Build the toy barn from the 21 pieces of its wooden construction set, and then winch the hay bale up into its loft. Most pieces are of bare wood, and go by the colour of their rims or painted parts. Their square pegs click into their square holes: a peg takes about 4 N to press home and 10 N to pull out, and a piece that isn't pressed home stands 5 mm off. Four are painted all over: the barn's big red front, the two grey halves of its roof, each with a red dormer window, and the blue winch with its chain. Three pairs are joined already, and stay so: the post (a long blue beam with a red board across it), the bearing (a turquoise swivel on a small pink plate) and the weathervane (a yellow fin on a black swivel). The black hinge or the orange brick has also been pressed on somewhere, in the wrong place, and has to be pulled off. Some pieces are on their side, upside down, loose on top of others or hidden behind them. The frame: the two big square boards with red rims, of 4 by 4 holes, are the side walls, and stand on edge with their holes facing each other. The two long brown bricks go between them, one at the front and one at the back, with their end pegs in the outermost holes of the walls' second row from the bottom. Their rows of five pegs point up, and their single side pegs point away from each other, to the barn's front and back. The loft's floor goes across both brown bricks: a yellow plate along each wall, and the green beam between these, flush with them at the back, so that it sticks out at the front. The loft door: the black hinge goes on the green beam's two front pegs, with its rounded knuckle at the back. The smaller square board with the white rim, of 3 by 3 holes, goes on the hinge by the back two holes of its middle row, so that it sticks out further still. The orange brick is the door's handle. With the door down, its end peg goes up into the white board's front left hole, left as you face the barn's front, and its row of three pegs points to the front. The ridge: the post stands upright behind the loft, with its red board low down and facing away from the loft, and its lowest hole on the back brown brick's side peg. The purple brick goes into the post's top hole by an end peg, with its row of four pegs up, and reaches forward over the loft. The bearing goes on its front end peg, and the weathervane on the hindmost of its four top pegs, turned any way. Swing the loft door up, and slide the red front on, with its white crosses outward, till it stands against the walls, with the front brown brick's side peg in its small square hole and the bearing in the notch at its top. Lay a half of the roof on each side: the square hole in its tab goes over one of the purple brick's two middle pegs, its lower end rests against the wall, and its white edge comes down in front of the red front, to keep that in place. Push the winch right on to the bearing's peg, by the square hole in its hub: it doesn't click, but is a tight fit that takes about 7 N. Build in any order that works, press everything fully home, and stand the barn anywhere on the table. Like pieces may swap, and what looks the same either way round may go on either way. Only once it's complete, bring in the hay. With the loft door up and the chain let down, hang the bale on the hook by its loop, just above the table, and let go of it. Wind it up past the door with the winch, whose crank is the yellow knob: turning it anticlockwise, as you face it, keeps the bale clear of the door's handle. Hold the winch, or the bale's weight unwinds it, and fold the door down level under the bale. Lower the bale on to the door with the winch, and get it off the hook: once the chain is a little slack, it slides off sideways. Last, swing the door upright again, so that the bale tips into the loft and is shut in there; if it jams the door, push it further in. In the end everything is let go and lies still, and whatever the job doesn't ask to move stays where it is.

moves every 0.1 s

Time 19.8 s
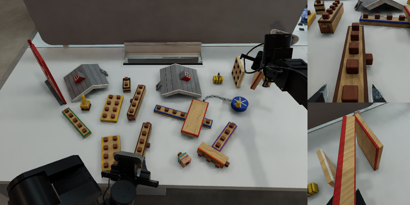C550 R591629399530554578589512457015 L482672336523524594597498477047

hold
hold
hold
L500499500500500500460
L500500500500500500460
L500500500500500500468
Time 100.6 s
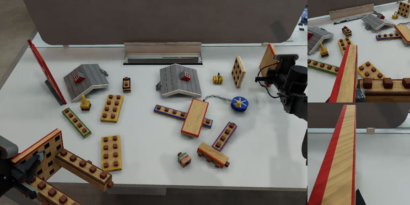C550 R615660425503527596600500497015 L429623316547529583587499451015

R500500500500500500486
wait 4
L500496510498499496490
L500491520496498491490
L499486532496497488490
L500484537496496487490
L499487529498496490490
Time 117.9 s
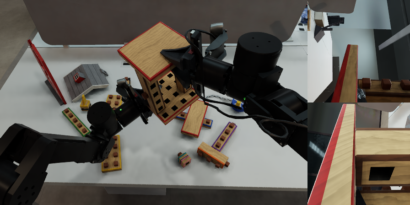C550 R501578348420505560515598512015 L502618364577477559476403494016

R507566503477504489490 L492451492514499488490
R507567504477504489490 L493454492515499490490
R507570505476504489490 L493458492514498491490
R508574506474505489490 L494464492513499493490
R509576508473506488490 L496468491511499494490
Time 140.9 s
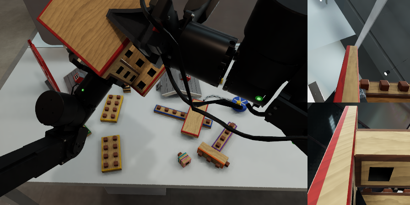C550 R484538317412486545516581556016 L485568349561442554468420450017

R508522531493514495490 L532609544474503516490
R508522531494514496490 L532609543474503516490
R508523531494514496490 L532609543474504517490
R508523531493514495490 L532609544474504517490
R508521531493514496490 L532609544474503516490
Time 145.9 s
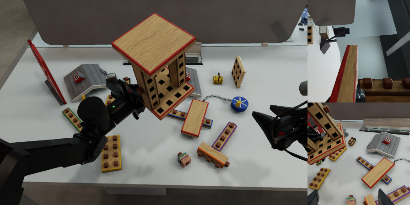C550 R554599324443531576582529549061 L497613364573481566487402486015

R513511493503499495500
R511511491504499495500
R517517489504500494500
R522522488504501493500
R512512491503499496500
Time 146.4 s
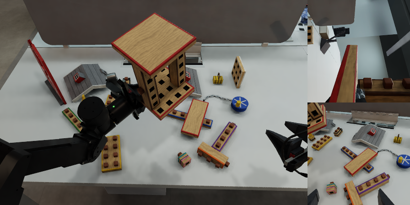C550 R564609320449535579586518547061 L497613364573481566487402486015

R510512489504499496500
R512516487505500496500
R514518487505500496500
R510513489505499496500
R506508491504499497500
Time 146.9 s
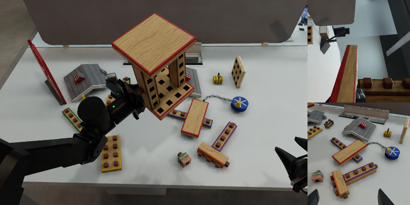C550 R571618315454535582588508546061 L497613364573481566487402486015

R504506492504499498500
R503505493503499499500
R502503494503499499500
R501501495
R500501495503499500500
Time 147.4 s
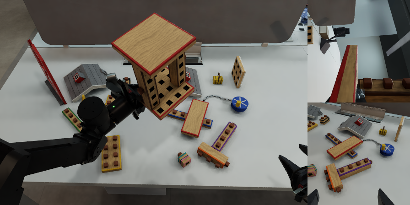C550 R574622313457535583589503545061 L497613364573481566487402486015

R500501495
R501501495502499500500
R500500496
R498498497
R497496498
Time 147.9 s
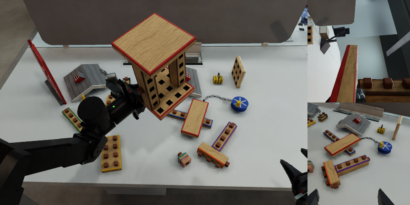C550 R575624311458535584589501545061 L497613364573481566487402486015

R496495499
R496495499
R497495499
R498496500
R499497500
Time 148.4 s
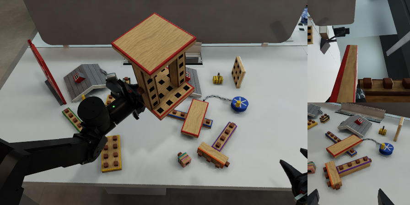C550 R574624311456534583589501546061 L497613364573481566487402486015

R500498500
R500498500
hold
hold
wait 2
R501503507494502503512 L493491502502498504490
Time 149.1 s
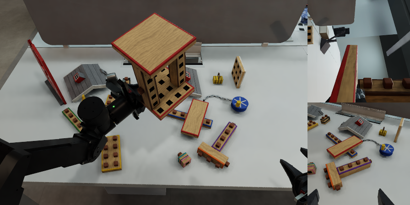C550 R574623312456533583589502546063 L497613364573482566488402486015

R503507513487504505512 L485481504504497508490
R507510519484507504507 L475475503506495512490
R508511521484508503500 L468474502507494514490
R506508517489507501500 L475485501504496512490
R506509520489508500500 L474495498504496514490
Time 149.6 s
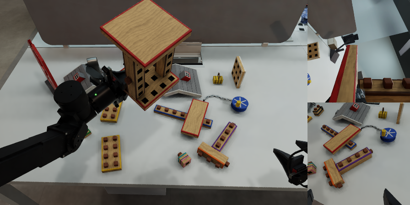C550 R575627320458548577591518538072 L486602365571487570506403476015

R505511525487509501500 L468501496505495517490
R506508519490507500500 L477502496504497513490
R504509520490508499500 L475505495504496513490
R501512525488509499500 L470509492504496516490
R502511520491508499500 L477506492503498512490
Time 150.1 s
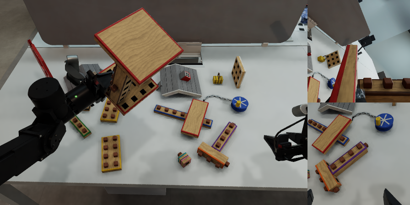C550 R575632330464561570593526525072 L472603364567496574529410469015

R502511522492509498500 L475506491504498513490
R498513529490511497500 L471510488504498516490
R499511524492509497500 L478509488502499513490
R497512523493510496500 L478509488502498512490
R493514527493511495500 L476511485502499513490
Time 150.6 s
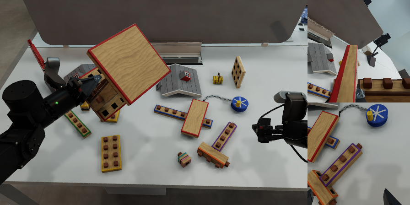C550 R572639341473572564596526510072 L460604359564504577549421464015

R493514525494510495500 L478510485502500513490
R492513525495511495500 L478511483502500513490
R488514527496512494500 L478513479502500514490
R488514524496511494500 L480513480502501513490
R487513522498511494500 L481513479502501513490
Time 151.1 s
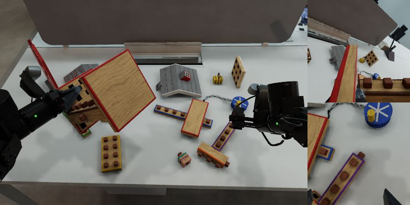C550 R564647352487580559598520495072 L448607352559511580566437460015

R484514523499512494500 L480515476501502514490
R484513520500511494500 L483514476501502513490
R483512518501510494500 L486516474501503513490
R481512519502511493500 L486517471501503513490
R481511517502510493500 L488516473500504512490
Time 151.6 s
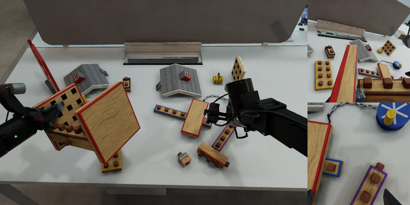C550 R553655361499582557598513482072 L437611342554518582580458457015

R480511514503510493500 L490517471500504512490
R478511513505510493500 L491519468500504512490
R479511511505509493500 L493519470500505510490
R480510510506509494500 L496519470500506510490
R482508510507509494500 L499518470500506510490
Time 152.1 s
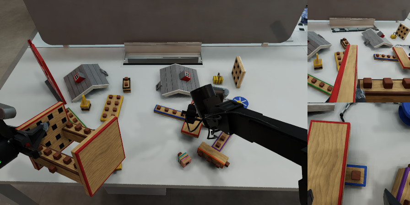C550 R540662366512579560596506473072 L430616330549525584587481455015

R483508508506508494500 L502517471500506508490
R489504507505506495500 L504515478499506504490
R495503506505505496500 L505514481499505502490
R497502505505505496500 L506512482499505501490
R498502505504504496500 L508512483498505500490
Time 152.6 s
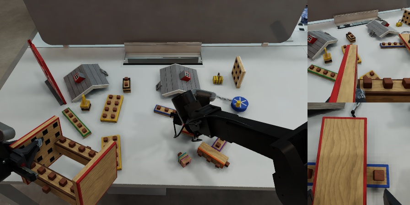C550 R533666368518576562595504468072 L427619322546527585589496454015

R498500504504503497500 L508511486498506499490
R500499504504503497500 L508511487498505498490
R500499504504503496500 L508510487498505498490
R500500503504503496500 L509509487498505498490
R500500503503503497500 L509510488498505497490
